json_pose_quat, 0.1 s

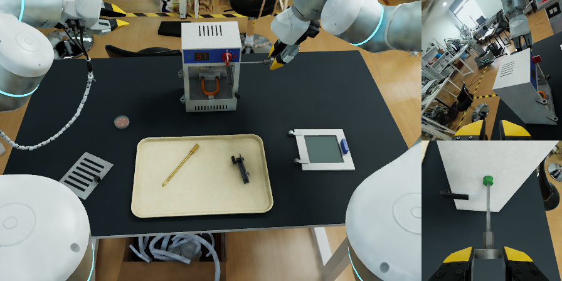R 936 -199 152, 15 44 -89, 98 2 17, 32. L 871 214 347, 60 -63 -49, -77 -28 -57, 16. Camera 76 26 857, 62 -3 -79, -4 -100 1
{"right": {"position": [0.936, -0.199, 0.152], "rotation": [0.099, -0.667, -0.706, -0.215], "gripper": 0.032}, "left": {"position": [0.871, 0.214, 0.347], "rotation": [0.023, 0.622, -0.599, 0.504], "gripper": 0.016}}

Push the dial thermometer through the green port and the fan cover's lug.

{"right": {"position": [0.936, -0.195, 0.152], "rotation": [0.099, -0.666, -0.707, -0.216], "gripper": 0.000}}
